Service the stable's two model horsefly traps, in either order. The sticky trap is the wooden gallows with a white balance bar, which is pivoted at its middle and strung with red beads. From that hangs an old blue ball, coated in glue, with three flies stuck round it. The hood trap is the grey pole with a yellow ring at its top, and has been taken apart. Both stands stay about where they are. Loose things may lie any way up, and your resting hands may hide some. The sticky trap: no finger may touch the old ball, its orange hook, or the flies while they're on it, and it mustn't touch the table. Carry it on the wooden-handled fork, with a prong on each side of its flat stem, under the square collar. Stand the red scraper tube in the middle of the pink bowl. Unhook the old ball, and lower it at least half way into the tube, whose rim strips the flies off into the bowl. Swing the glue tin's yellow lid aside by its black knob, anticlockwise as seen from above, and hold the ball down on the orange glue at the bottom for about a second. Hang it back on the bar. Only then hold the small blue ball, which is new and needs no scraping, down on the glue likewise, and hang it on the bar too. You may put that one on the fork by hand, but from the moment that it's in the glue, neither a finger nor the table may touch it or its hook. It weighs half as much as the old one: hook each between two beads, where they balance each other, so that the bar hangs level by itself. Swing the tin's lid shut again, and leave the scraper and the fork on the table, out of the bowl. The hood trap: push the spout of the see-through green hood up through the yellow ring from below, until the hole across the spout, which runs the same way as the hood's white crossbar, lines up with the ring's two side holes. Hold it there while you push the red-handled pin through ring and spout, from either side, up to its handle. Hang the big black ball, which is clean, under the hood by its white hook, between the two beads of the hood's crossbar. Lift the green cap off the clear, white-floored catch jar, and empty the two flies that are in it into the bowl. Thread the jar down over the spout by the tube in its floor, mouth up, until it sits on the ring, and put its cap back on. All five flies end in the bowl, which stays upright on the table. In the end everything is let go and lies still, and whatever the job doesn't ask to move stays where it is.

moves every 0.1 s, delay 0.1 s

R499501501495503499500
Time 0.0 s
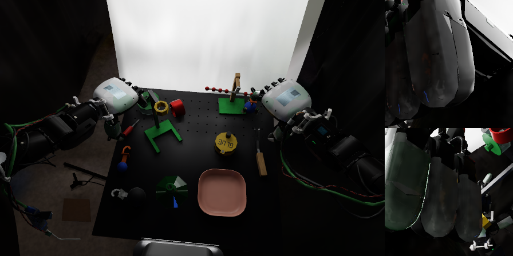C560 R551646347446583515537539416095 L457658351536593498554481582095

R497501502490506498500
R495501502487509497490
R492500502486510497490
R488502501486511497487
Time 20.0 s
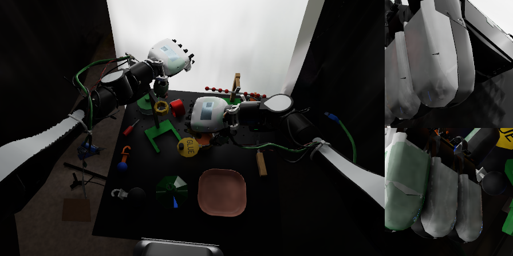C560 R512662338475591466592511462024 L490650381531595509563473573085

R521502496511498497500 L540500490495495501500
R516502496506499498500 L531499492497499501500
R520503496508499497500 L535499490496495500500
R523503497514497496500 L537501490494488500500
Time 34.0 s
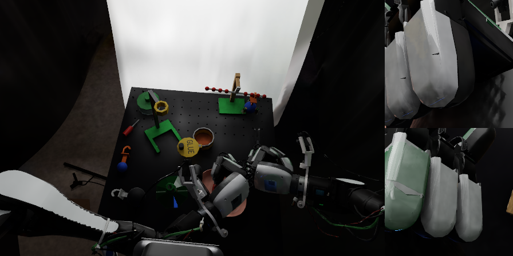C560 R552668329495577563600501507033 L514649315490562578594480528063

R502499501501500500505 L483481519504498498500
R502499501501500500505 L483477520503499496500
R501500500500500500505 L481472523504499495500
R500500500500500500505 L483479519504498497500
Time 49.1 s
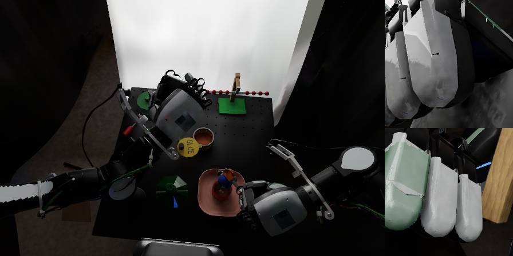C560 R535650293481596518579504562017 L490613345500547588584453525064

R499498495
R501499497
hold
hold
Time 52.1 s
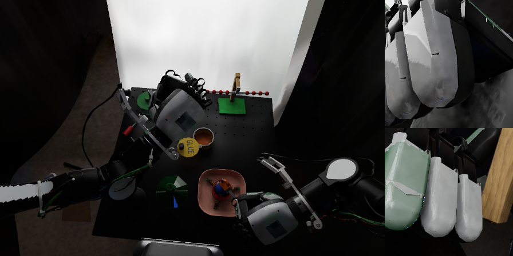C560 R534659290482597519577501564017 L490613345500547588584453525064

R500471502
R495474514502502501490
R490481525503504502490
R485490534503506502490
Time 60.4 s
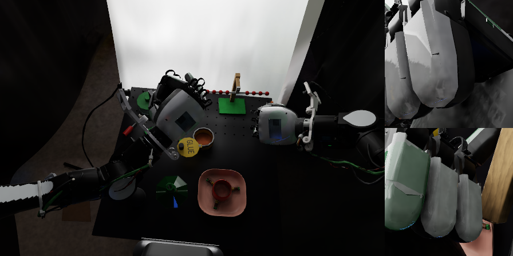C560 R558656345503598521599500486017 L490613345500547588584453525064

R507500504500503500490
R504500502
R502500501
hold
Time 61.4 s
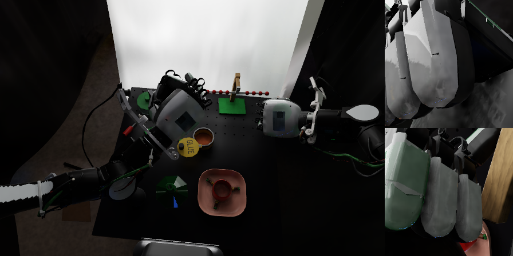C560 R562656351505598520598499480017 L490613345500547588584453525064

R489500528
R485500524
R476500514500496501490
R469500506500493501490
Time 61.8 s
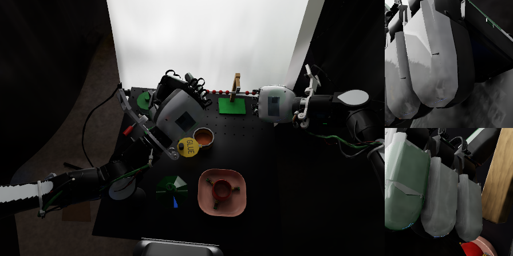C560 R560656361506598520598499478017 L490613345500547588584453525064

R475500501500494501490
R478499500500495501490
R481499500500495500490
R482499500500496500490
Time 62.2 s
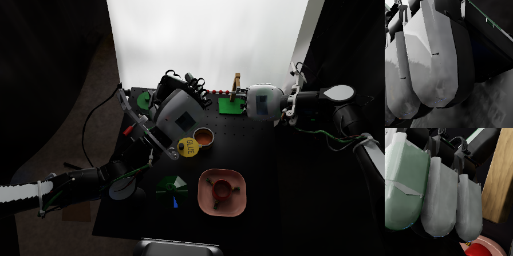C560 R552656362504598521599499485017 L490613345500547588584453525064

R484499500500496500490
R489499500
R488494500500496501490
R486489499501494500490
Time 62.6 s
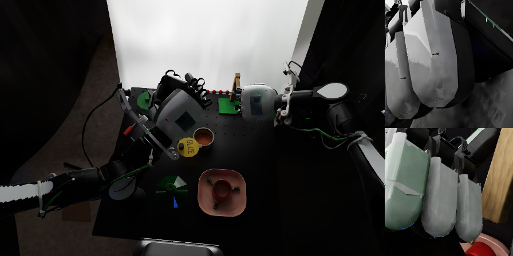C560 R547655361503598521599499490017 L490613345500547588584453525064

R489491500501495501490
R493495501
R497499500
hold
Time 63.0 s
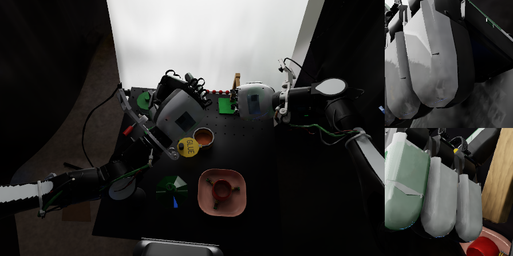C560 R545653361501598521600500494017 L490613345500547588584453525064

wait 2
R501499498500499499490
R502499495500498499490
R502499493500497500490
R502499493500497500490
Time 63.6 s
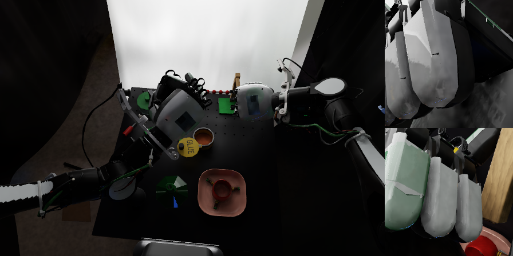C560 R544653361502598522600499496017 L490613345500547588584453525064

R505500493
R505500492500499500490
R505500492
R505501492
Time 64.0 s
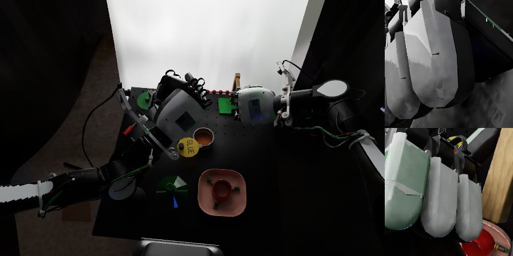C560 R544653358501598522600499499017 L490613345500547588584453525064

R504504495500500499490
R503507497
R502508499
R501509499
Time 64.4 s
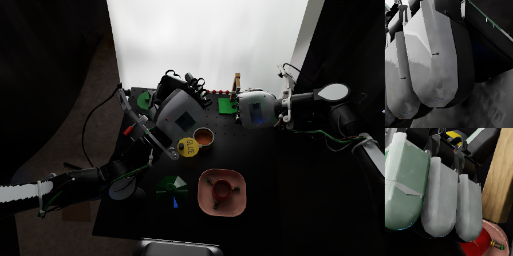C560 R545655356502598522600498500017 L490613345500547588584453525064

R500509500
R499509500
R499508500
R498508500
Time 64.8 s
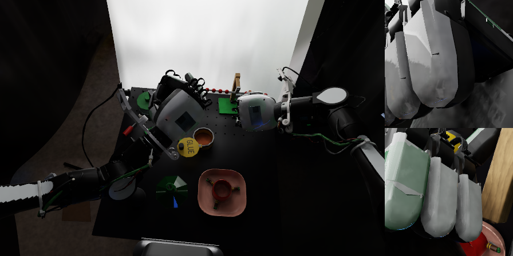C560 R545657356502598522600498500017 L490613345500547588584453525064

R498508500
R498509500
R499506496
R501503493
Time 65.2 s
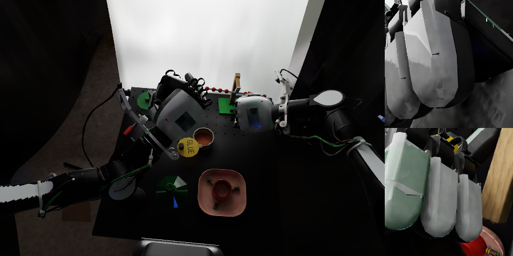C560 R545660356502598522600498499017 L490613345500547588584453525064

R502502491
R503501491
R505500488
R504500486
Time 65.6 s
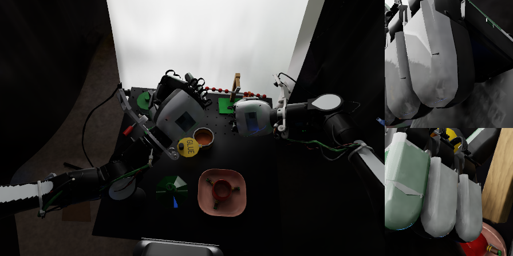C560 R543660353501598522600499500017 L490613345500547588584453525064

R504500485
R504501490
R505501492
R504500493
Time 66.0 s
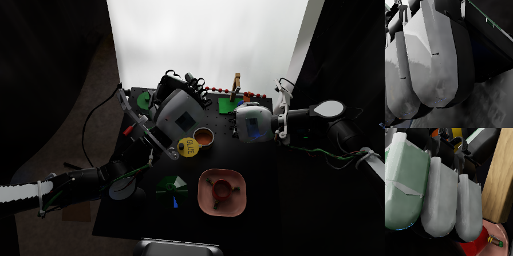C560 R544660349501598522600499500017 L490613345500547588584453525064

R503500492
R503501491
R504501491
R504501493
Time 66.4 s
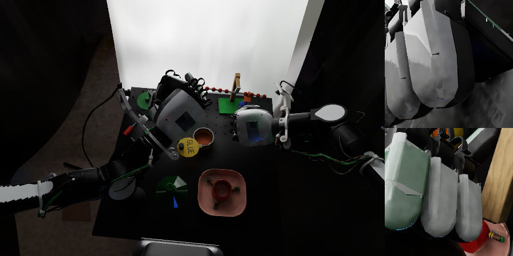C560 R543660346501598522600499500017 L490613345500547588584453525064

R504500496
R504500498
R503501499
R502501500
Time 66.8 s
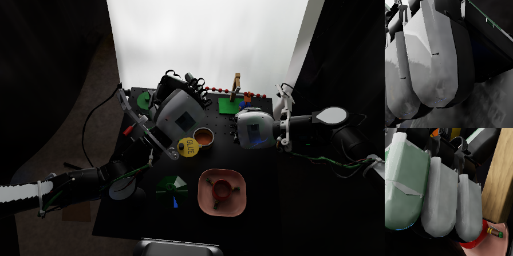C560 R544660345501598522600499500017 L490613345500547588584453525064

R502501500
R502501499
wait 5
L493504500495500502500
L485508500489500503500
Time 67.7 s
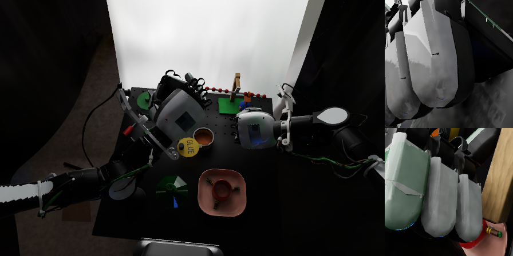C560 R544660345502598522600498500017 L490614345500549587585454526064

L474509501484499505500
L468509501482498506500
L464509501482499506500
L462509501482499505500
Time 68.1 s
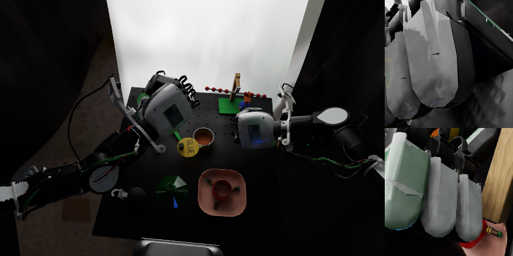C560 R544660345502598522600498500017 L481620345496569572588468535064

L460511502482500505496
L460512501482502504500
L470507503489500503500
L471509503490501501500
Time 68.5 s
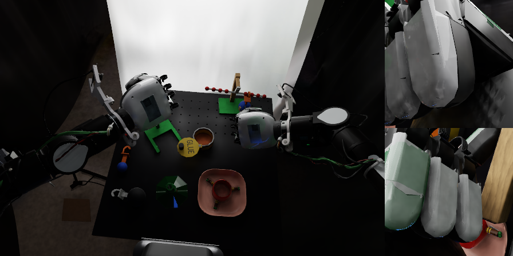C560 R544660345502598522600498500017 L468625345492584554590483539064

L470516499485504501500
L478513499488504500500
L476515500489504500500
L477522496485507500500
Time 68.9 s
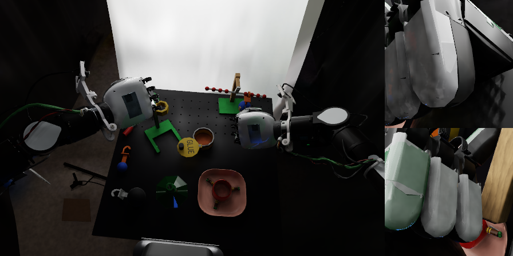C560 R544660345502598522600498500017 L461630344495592539593489536064

L481529492483509501500
L485532492483510502500
L490535491483511501494
L495536489483513501494
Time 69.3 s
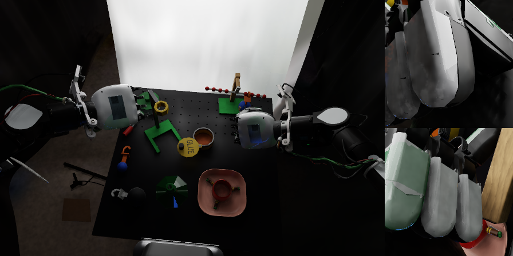C560 R544660345502598522600498500017 L455640341499598520596496526064

L496538488483513501494
L496538488483513501500
L498525493489508501500
L499523494491508500500
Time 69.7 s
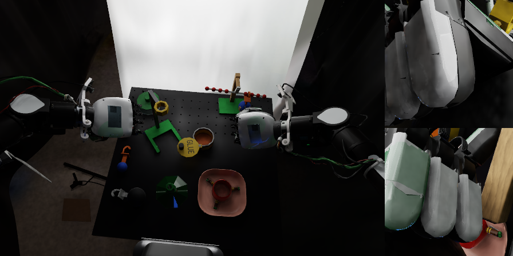C560 R544660345502598522600498500017 L452655336498600497599502510058

L500523492490509499500
L499526491489508501500
L500522492491507500500
L502517493493506499500
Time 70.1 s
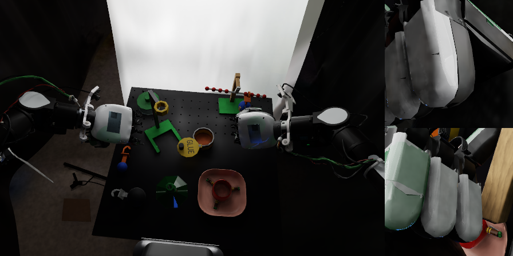C560 R544660345502598522600498500017 L451662333500599485600500500058

L501515494494505500500
L501512496496504500500
L502510497497503500500
L501509496496502500500
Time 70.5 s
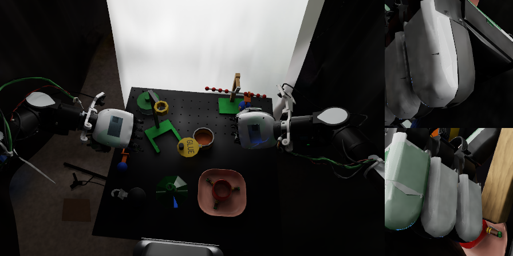C560 R544660345502598522600498500017 L451666332499598480600500495058

L501509496496503500500
L501508497497503500500
L501507497497502499500
L502504498
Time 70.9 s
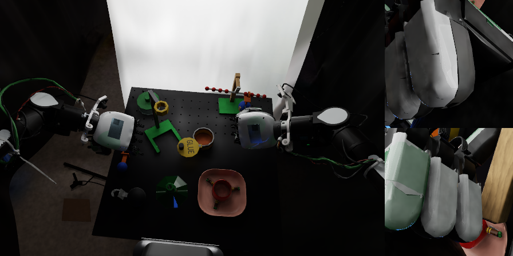C560 R544660345502598522600498500017 L451669330499597475600499492058

L501503499
hold
hold
hold
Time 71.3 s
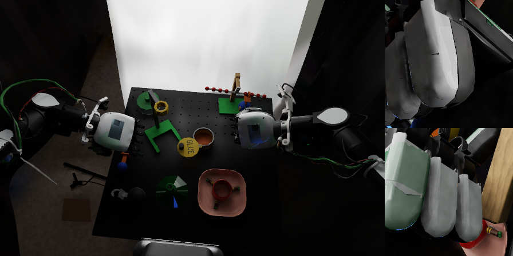C560 R544660345502598522600498500017 L451669330499597474600499491058

hold
L499505495
L498509490500500501500
L497512487
L497511488
L497510490
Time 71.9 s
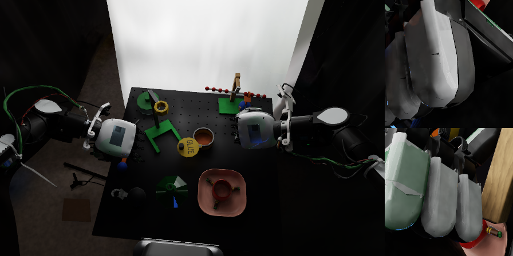C560 R544660345502598522600498500017 L452673326498597474600499490058

L497508492
L498505494
L498504496
L499505496
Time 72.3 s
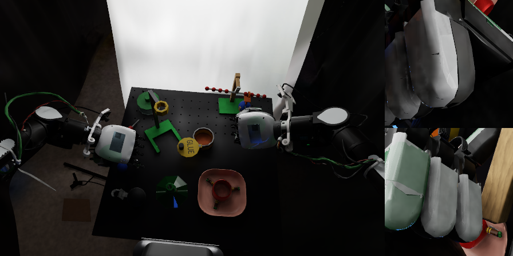C560 R544660345502598522600498500017 L451675324498597474600499490058

L498506494
L499506494
L499504496
L499501498500499501460
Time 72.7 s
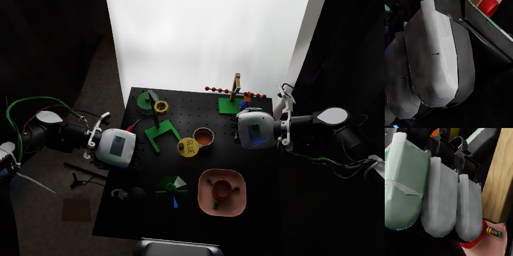C560 R544660345502598522600498500017 L451678322498596474600499490058

L499500499500499501460
L499499499500500500460
L499499500500500500473
L499500500500500500475
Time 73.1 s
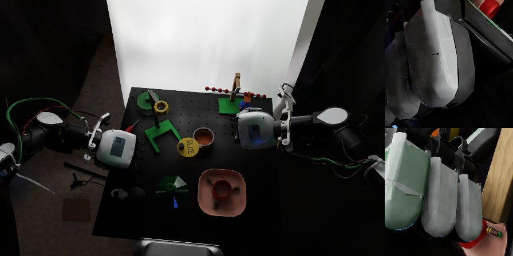C560 R544660345502598522600498500017 L451678322498597474600500491028

L500500500500500500475
L500500500500500500475
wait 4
R493494488500495500490 L502494500502501499490
R487488476499490500490 L504489500504502498490
R486486474499490501490 L504488499504502498490
R486484474500490502490 L506489499505503496490
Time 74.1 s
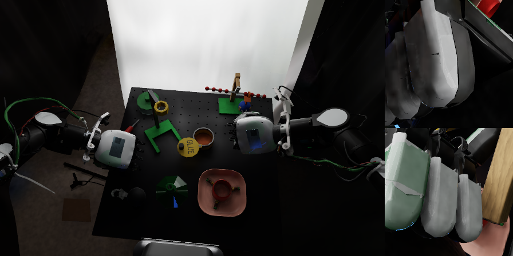C560 R541658340501598521600498507017 L451676322498597477599499490028

R487484471500489501490 L508490499508504495490
R486483468499488500490 L509490498508505494490
R489486477500491500490 L506493497505503496490
R488485478500491501490 L506494497505503496490
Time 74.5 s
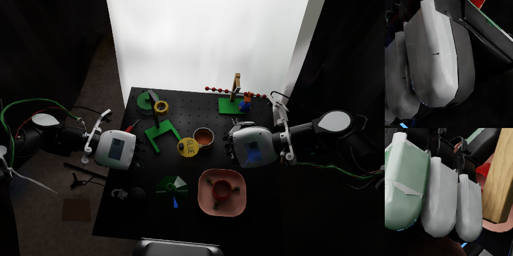C560 R535652328497598520597499523017 L455672322505599488598493483028

R487485473500490500490 L508493497508504496490
R484483468500488500490 L509492496508505495490
R487486476500491501490 L507494496505504496490
R488486477500491501490 L506494496506503496490
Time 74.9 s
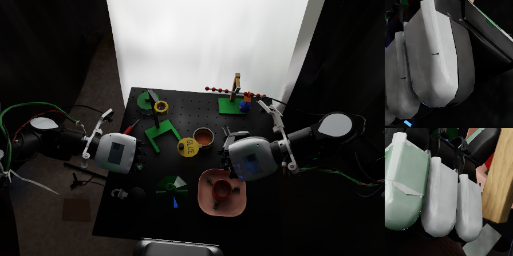C560 R530648319495598519594498535017 L458669322510600497597490477028

R487485473500490500490 L508492497508504495490
R485483469500488500490 L509491495508505495490
R487486476500491501490 L507494496506503496490
R487487477500491501490 L507494495505503496490
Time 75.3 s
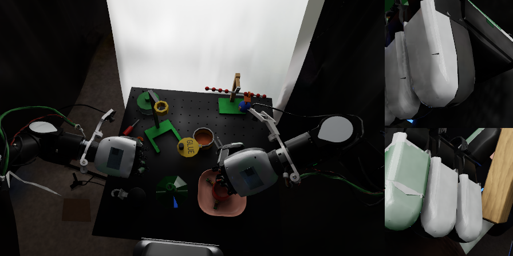C560 R524642308492598517588499548017 L461666321517598509594486470028

R487486473500489500490 L508493496507504496490
R485483469500488500490 L510491496509505495490
R487487476500491500490 L508494496506503496490
R487487477501491500490 L507494495505503496490
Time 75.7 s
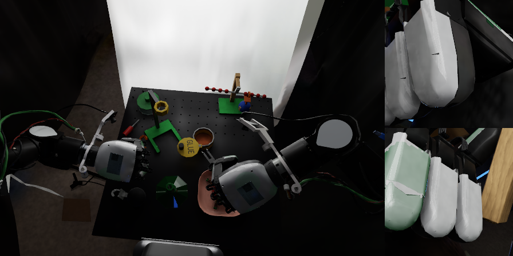C560 R520638300490598516582499558017 L464663321523596518592485464028

R486486473500489500490 L508493496508504495490
R484483469500487501490 L510492495509504495490
R487487476500490501490 L507495495505503497490
R493494489500495500490 L510492494508504495490
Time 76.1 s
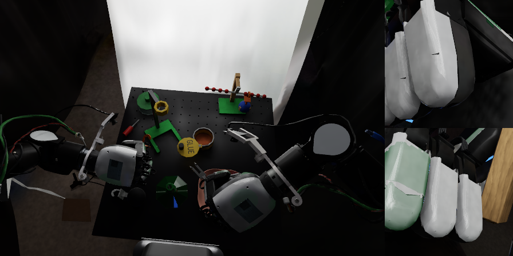C560 R515633290488598514573499568017 L467661320529592527589484458028

R497498497 L514487495513506492490
L517487491513507492490
L517487491514507492490
L517487491514507491490
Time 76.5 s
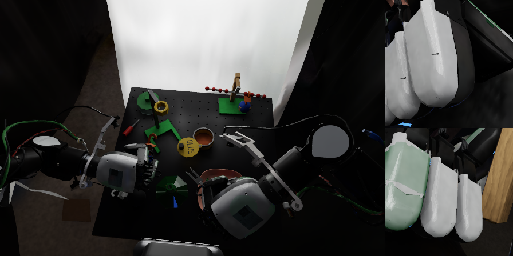C560 R514632288488598513572499570017 L473655318541581542584485448028

L518488491514507491490
L518489491514506491490
L519491489514506491490
L519493488514507492490
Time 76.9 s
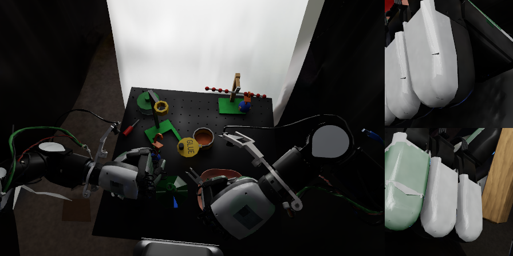C560 R514632288488598514572499570017 L478649316554564555577489438028

L520494488514507492490
L520495488514506492490
L520497488514506492490
L519499488513506492490
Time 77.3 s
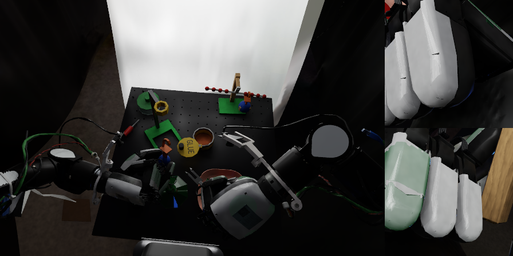C560 R514632288488598514571499570017 L486645313566540564571497429028

L517500489510505494490
L513500491508504495490
L508500495505502497490
L507501497504502498490
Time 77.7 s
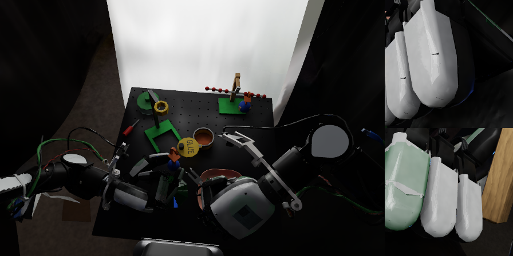C560 R514632288488598514571499570017 L490644310571528565567501426028

L507500496505502497490
L508500496506502497490
L508500495506502497490
L508500495506502497490
